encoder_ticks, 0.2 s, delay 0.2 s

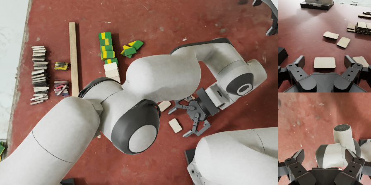R joints -8 -37 -14 -145 -9 107 29, 323 -427 357, -2 0 -100, -100 -1 2, 85. L joints -53 74 -33 -58 25 64 122, 158 -195 21, -26 83 -49, 95 31 1, 85. Camera 6 -21 966, 30 -7 -95, -23 -97 0
1958,1630,1892,401,1945,3268,2374,85,1441,2895,1675,1393,2329,2772,3431,85

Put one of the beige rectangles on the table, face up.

1958,1630,1892,401,1945,3268,2374,85,1436,2906,1674,1409,2333,2771,3438,85
